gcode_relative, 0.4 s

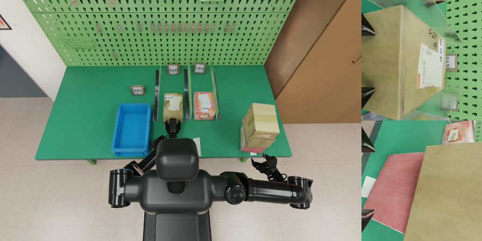R 287 -537 64, 85 24 -47, 31 -95 7, 79. L 571 26 54, 93 1 -37, 1 -100 -1, 72. Camera -170 -5 1337, 50 -2 -86, -1 -100 1

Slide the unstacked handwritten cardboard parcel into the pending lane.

T1 G91 G1 X0.9 Y-15.2 Z1.0 A0.0 B0.0 C-1.5 S79.6
T2 G91 G1 X14.4 Y-0.3 Z0.0 A-0.2 B0.1 C0.1 S72.5
